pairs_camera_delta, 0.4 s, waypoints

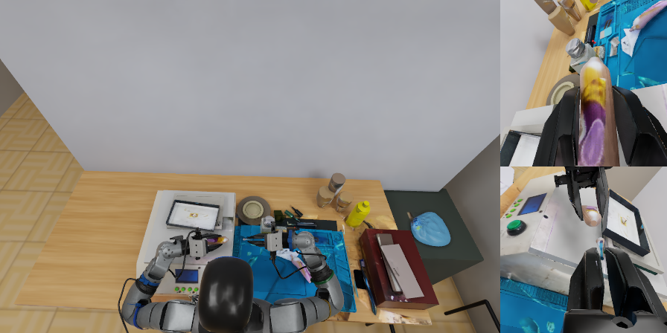R 3 238 852, -96 6 26, -1 -98 17, 7. L -105 248 879, 88 -5 47, 11 99 -9, 24. Camera 1035, 3 -63 -78

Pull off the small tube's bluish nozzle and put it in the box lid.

R: position x=+42 y=-29 z=+4 rotation rx=+4.1 ry=-1.0 rz=+6.7 grip=-7 | L: position x=+73 y=+30 z=+8 rotation rx=-20.2 ry=-19.3 rz=+8.2 grip=-24
